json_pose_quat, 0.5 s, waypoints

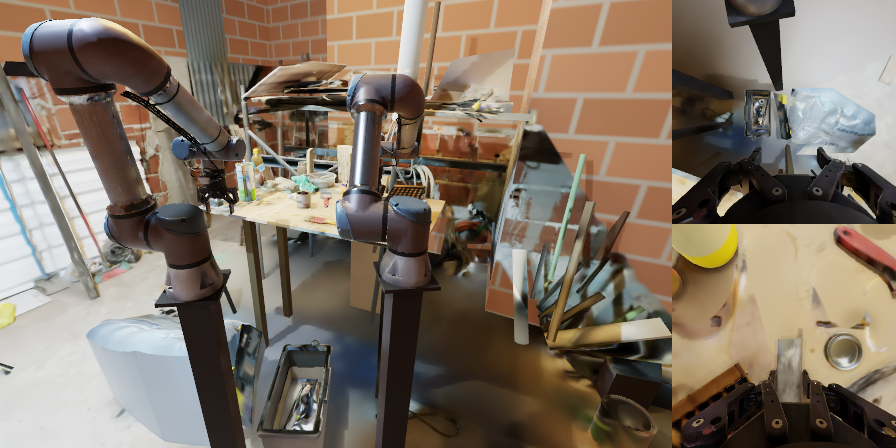R 689 -351 923, 0 0 -100, 87 49 0, 43. L 377 311 1002, 0 0 -100, 19 98 0, 87. Camera -806 -23 1443, 92 -9 -39, -10 -100 -1
{"right": {"position": [0.689, -0.351, 0.923], "rotation": [0.001, 0.505, 0.863, 0.001], "gripper": 0.043}, "left": {"position": [0.377, 0.311, 1.002], "rotation": [0.001, 0.096, 0.995, 0.001], "gripper": 0.087}}

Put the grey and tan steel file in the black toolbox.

{"right": {"position": [0.668, -0.318, 0.924], "gripper": 0.004}}
